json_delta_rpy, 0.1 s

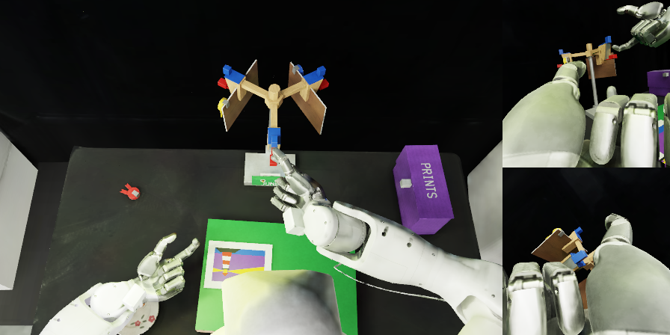R 517 14 327, 55 81 21, -33 -2 94, 93, tips -62 -45 199, -60 -152 199, -22 -77 99, -1 -79 92, 17 -86 81. L 366 213 200, 56 -54 63, 0 -76 -65, 48, tips -50 70 198, -49 128 199, -20 76 100, 0 77 94, 19 84 83. Camera 49 44 1232, 45 1 -90, 2 -100 -1

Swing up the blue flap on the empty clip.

{"right": {"position": {"x": 5.4, "y": 0.3, "z": 2.4}, "rotation": {"roll": -0.5, "pitch": -0.5, "yaw": 0.0}, "grip": 1.00}, "left": {"grip": 0.52}}
